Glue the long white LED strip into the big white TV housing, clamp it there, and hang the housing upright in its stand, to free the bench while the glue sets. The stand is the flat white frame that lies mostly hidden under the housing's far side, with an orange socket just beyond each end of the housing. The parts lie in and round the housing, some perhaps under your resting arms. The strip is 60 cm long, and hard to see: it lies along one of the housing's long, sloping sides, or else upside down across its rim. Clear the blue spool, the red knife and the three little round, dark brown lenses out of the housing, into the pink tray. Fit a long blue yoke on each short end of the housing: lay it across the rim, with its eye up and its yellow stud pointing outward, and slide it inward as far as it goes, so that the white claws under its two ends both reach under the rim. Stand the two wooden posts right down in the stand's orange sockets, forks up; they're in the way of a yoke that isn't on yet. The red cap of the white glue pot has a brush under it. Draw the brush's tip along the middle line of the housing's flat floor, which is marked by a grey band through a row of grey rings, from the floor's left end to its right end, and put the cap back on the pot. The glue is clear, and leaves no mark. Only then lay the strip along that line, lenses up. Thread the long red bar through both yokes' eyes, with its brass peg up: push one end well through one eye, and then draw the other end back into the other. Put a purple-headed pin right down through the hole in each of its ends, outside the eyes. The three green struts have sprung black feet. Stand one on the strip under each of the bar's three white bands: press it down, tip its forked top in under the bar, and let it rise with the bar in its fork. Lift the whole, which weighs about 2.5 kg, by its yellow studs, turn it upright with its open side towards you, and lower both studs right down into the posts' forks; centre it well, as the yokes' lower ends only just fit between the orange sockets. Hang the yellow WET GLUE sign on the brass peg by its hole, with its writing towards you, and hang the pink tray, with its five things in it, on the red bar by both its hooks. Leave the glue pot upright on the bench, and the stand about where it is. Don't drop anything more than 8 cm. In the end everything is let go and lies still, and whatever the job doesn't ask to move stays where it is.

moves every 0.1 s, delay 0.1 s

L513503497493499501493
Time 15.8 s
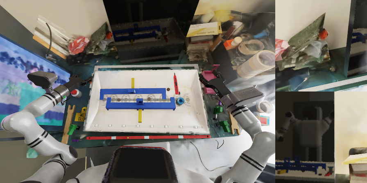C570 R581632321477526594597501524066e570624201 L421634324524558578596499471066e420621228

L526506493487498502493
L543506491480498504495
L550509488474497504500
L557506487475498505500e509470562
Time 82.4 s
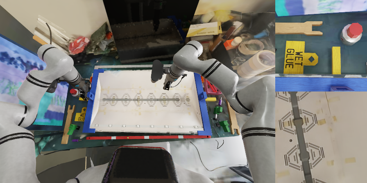C570 R535660317496600509519492598020e573578270 L420650304484599500502501600055e403580263

R569492514499499483490
R568494513498499483490
R568495512498499484490
R568498509499498485490
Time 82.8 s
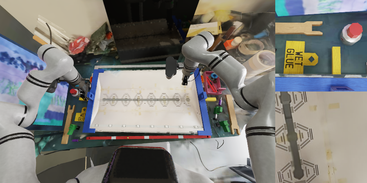C570 R566658322522597506514491599020e574573271 L420650304484599500502501600055e403580263

R569501507500498485490
R567509502500498487490
R565514499500498488490
R556519495500499489490
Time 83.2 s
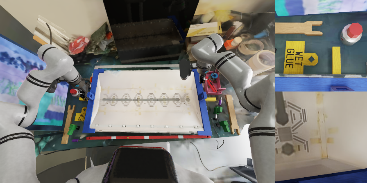C570 R593661324539592507508490599020e577575270 L420650304484599500502501600055e403580263

R546520493500499490490
R530518493500498493490
R521515495500498495490
R509508498e500510497
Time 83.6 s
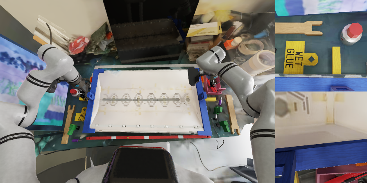C570 R606667322549587507505489599020e580579267 L420650304484599500502501600055e403580263

R503503499
hold
hold
hold
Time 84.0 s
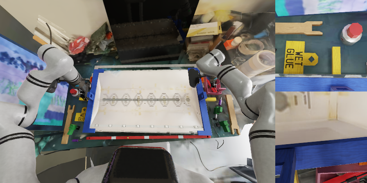C570 R608669321550586508504488599020e581581266 L420650304484599500502501600055e403580263

hold
R503507496
R505514494499500499490
R506517493
R505516495
R505515495
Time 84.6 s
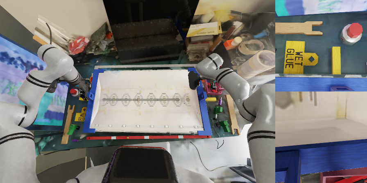C570 R610674319550586507504489599020e581584265 L420650304484599500502501600056e403580263

R505514496
R504513497
R504512497
R502508498
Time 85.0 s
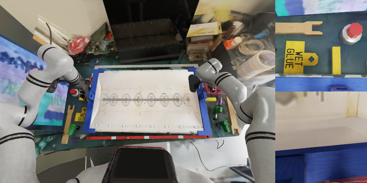C570 R611680317550586507504489599020e581586264 L420650304484599500502501600056e403580263

R501503499
hold
hold
R500500501500500499514 L492493489499508499500
R500499501500500499508 L485486478499515499500
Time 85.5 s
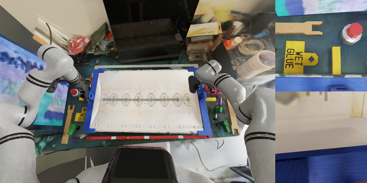C570 R612680317551586507505490599021e580587264 L420650303485599500508501600056e400579260

R499499501500500500506 L471479464498522499500
R500500501 L466476456497528498500
R496488504 L460483450497530499500e456474442
R491476508 L460491449497531499500e462475434
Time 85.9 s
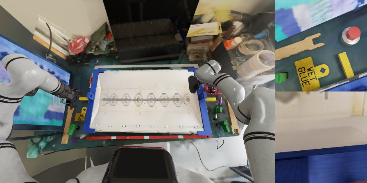C570 R612680317551586506504490599028e580587265 L410642289489599503542502591056e389575248

R488464515 L460496449497530498500
R488459517 L460499448497529498500
R488454514504507504500 L461502446497529498500
R491453508507514507500 L462504445496529498500
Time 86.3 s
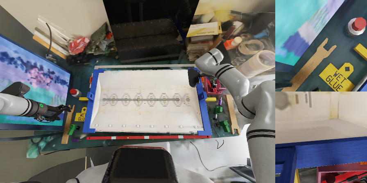C570 R607666322550586506506489599028e579579267 L395640270494600504580502560056e378569221

R494445504509519509500 L464515446496529498500
R492439503510522511500 L466526448497528498500
R491450502511523512500 L472531455497522497500
R491465500511523512500 L477530462497518497500
